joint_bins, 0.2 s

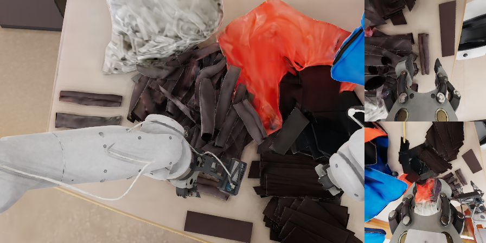R joints 76 -74 -79 -114 -134 2 -47, 381 -269 253, 10 -14 -99, -59 79 -17, 48. L joints -16 -76 38 -89 15 -28 -24, 361 -18 76, -10 -36 -93, -97 26 0, 50. Camera 233 10 1123, 24 2 -97, 9 -100 0

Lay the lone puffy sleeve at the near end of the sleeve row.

128 128 128 128 128 128 128 102 128 128 128 128 128 128 128 106
